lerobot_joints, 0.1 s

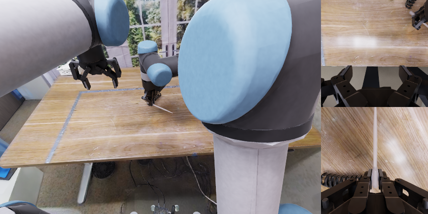R joints -164 -63 96 -123 -90 141, 560 51 81, 0 0 -100, -82 57 0, 11. L joints -202 -101 106 -95 -90 -22, 428 216 299, 0 0 -100, 0 -100 0, 85. Camera 0 46 623, 69 -5 -72, -8 -100 -1
{"right_j1.pos": -164.1, "right_j2.pos": -62.9, "right_j3.pos": 96.0, "right_j4.pos": -122.9, "right_j5.pos": -90.2, "right_j6.pos": 140.7, "right_grip.pos": 13, "left_j1.pos": -202.4, "left_j2.pos": -101.1, "left_j3.pos": 106.5, "left_j4.pos": -95.4, "left_j5.pos": -90.2, "left_j6.pos": -22.4, "left_grip.pos": 100}

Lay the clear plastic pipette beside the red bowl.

{"right_j1.pos": -164.1, "right_j2.pos": -63.2, "right_j3.pos": 95.7, "right_j4.pos": -122.6, "right_j5.pos": -90.2, "right_j6.pos": 140.7, "right_grip.pos": 0, "left_j1.pos": -202.4, "left_j2.pos": -101.1, "left_j3.pos": 106.5, "left_j4.pos": -95.4, "left_j5.pos": -90.2, "left_j6.pos": -22.4, "left_grip.pos": 100}
